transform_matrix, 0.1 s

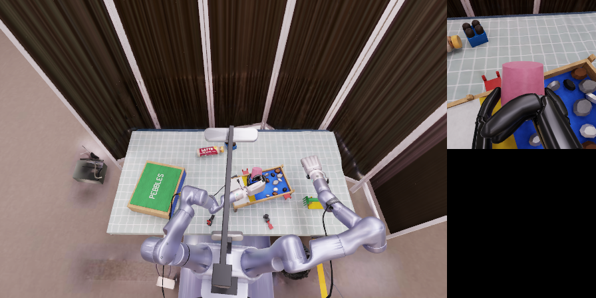R 437 -399 232, -2 19 -98, 98 22 3, 47, tips -32 90 116, -50 127 136, -43 80 79, -55 82 65, -70 76 55. L 442 -152 150, 76 -5 -64, -5 -100 1, 60, tips 30 85 123, 51 130 140, 44 69 83, 55 73 67, 70 70 57. Camera -106 -2 1348, 51 3 -86, 4 -100 -1
right matrix: -0.219 0.976 -0.016 0.437 0.957 0.218 0.189 -0.399 0.188 0.026 -0.982 0.232; gripper: 0.047; thumb: -0.032 0.090 0.116; index: -0.050 0.127 0.136; middle: -0.043 0.080 0.079; ring: -0.055 0.082 0.065; little: -0.070 0.076 0.055
left matrix: 0.642 -0.054 0.765 0.442 -0.030 -0.999 -0.045 -0.152 0.766 0.006 -0.643 0.150; gripper: 0.060; thumb: 0.030 0.085 0.123; index: 0.051 0.130 0.140; middle: 0.044 0.069 0.083; ring: 0.055 0.073 0.067; little: 0.070 0.070 0.057

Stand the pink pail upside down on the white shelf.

right matrix: -0.275 0.961 0.030 0.425 0.930 0.258 0.262 -0.368 0.244 0.100 -0.965 0.234; gripper: 0.056; thumb: -0.033 0.089 0.117; index: -0.050 0.129 0.137; little: -0.070 0.077 0.055
left matrix: 0.622 -0.142 0.770 0.429 -0.085 -0.990 -0.114 -0.130 0.778 0.005 -0.628 0.160; gripper: 0.025; thumb: 0.030 0.084 0.124; index: 0.051 0.129 0.140
